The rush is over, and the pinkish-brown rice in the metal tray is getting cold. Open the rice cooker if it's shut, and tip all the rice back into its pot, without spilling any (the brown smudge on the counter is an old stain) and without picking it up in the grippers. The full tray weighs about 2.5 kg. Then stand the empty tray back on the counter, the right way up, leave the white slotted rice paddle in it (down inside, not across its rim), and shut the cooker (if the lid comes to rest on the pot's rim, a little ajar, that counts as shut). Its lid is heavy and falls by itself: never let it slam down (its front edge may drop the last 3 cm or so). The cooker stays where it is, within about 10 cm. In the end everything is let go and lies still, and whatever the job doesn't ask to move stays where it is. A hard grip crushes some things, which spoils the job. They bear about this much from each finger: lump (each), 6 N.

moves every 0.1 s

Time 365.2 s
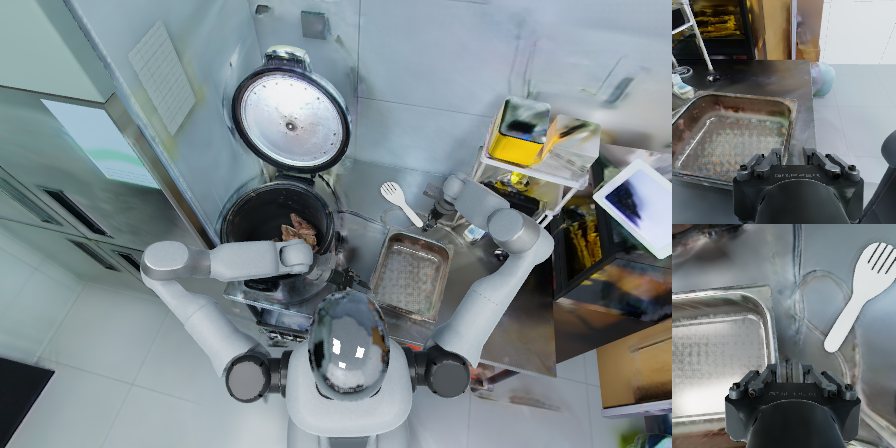C559 R579810433481598511547499588029e604687352 L521789358577562487482501402028e384705345

R497499515501504501507 L473476498498495494500
R497500515501505501505 L473477498498495494500
R497500514502505501505 L472478499499494494500
R497501514502504501505e492501506 L471478498499493494500
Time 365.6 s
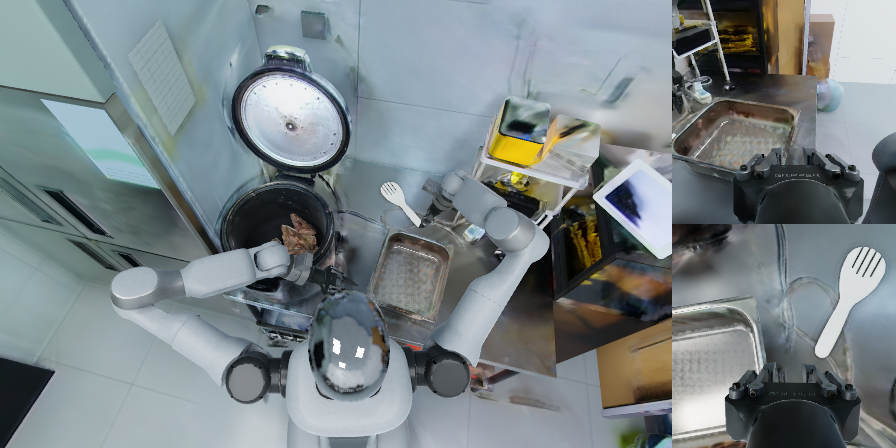C559 R577810439480597514553499585036e603689354 L509780358583555493491501400028e371708327

R497501514502503501500e490501508 L472479497499493494500
R500501515502503500505 L470481498499493495500
R500502514502504501505 L469482498498493495500
R498502514502504501500 L469482499498493495500
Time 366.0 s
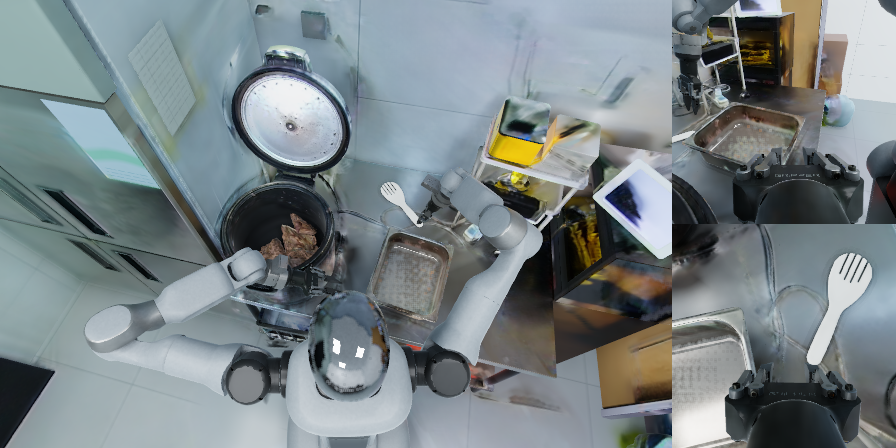C559 R577811444480596517557497582042e600690357 L497772357588548500501499400028e361717304

R497502514501504501505 L469484499499492495500
R497502515501504501505 L468485500499491495500
R498502515502504501500 L468485499498491495500
R498503514502504501505e491503507 L467486501499491495500
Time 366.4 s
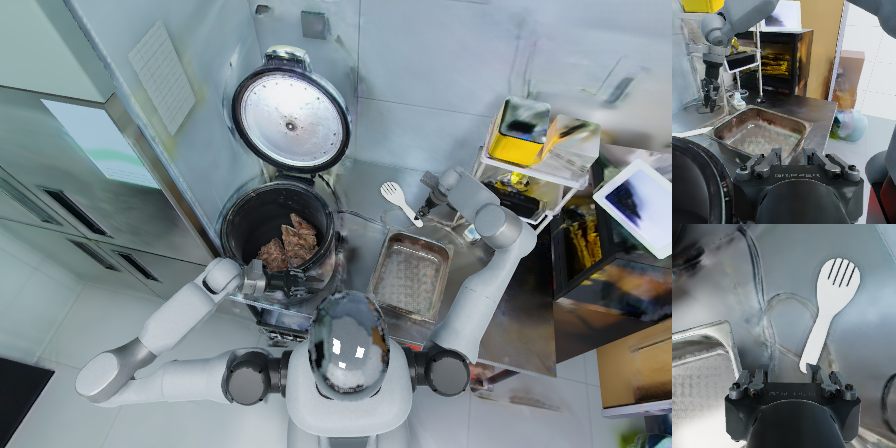C559 R575812450479596520562497579047e598693359 L484766357590542510513496401028e360731281

R497503514502503502500e489502508 L466488501499491495500
R499503514502503501500 L466489501499491496500
R501504514502504500506 L465491502499490496500
R499504513501504500505 L464494503499489496500
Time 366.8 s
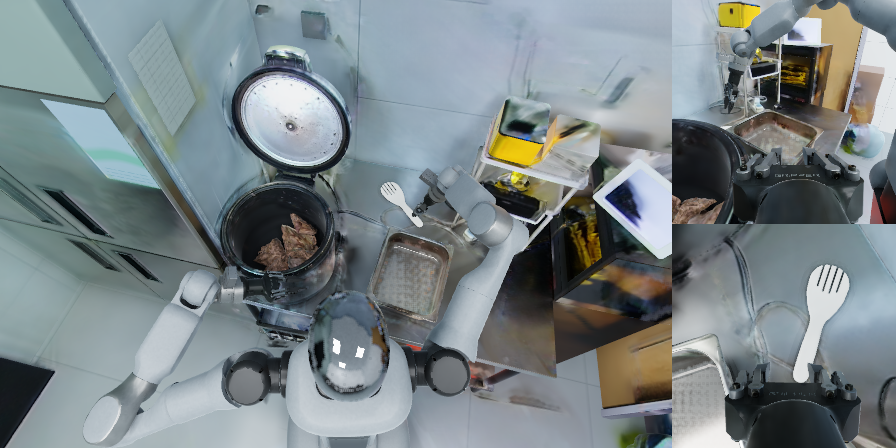C559 R575813455478595523566496575052e595695362 L470762357590537522526494404028e365742260

R497503513501503501500 L463495502499489497500
R498503514502503502505 L463497502498489498500e517505462
R498503514502504502505 L463499503498489498500e516499465
R498504514502504501500e491506507 L463500502498489498500
